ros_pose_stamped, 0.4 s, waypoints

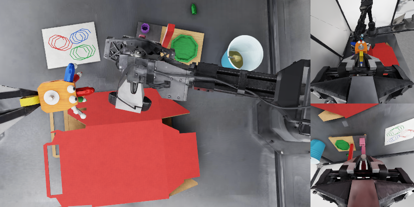R 181 -25 139, 40 -6 -91, 19 98 2, 18. L 36 155 377, 22 -87 -44, -96 -13 -24, 12. Camera 1 -9 867, 6 -7 -100, -2 -100 7
right_pose: {position: {x: 0.1809, y: -0.0246, z: 0.1395}, orientation: {x: 0.096, y: 0.973, z: -0.013, w: 0.207}}
right_gripper: {position: 0.0177}
left_pose: {position: {x: 0.0364, y: 0.1552, z: 0.3772}, orientation: {x: 0.595, y: -0.605, z: 0.458, w: 0.265}}
left_gripper: {position: 0.0119}

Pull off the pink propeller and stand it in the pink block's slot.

right_pose: {position: {x: 0.1832, y: -0.0294, z: 0.1294}, orientation: {x: 0.093, y: 0.972, z: -0.031, w: 0.214}}
right_gripper: {position: 0.0000}
left_pose: {position: {x: 0.0364, y: 0.1553, z: 0.3770}, orientation: {x: 0.595, y: -0.605, z: 0.457, w: 0.265}}
left_gripper: {position: 0.0000}
